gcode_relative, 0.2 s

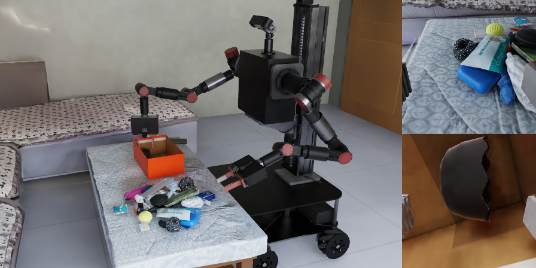R 544 -283 83, 1 0 -100, 95 -31 1, 69. L 389 401 156, 93 0 -36, -1 -100 -2, 70. Camera 943 1677 869, -32 -88 -34, -94 34 0

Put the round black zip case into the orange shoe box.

T1 G91 G1 X0.3 Y-0.7 Z11.9 A0.0 B0.2 C0.1 S69.6
